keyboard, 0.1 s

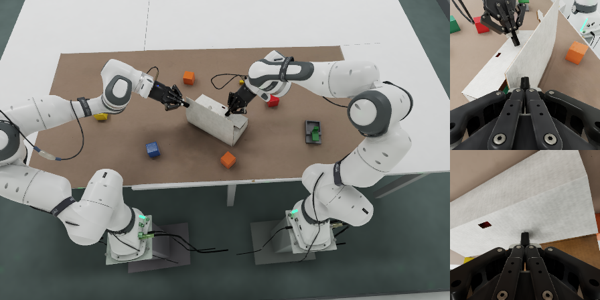R 20 1017 668, -59 75 -30, 45 0 -90, 0. L -163 952 671, 83 55 -13, -15 0 -99, 1. Camera 1111, 1 90 43, 100 -1 0

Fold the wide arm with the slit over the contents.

R> x1 L> x1
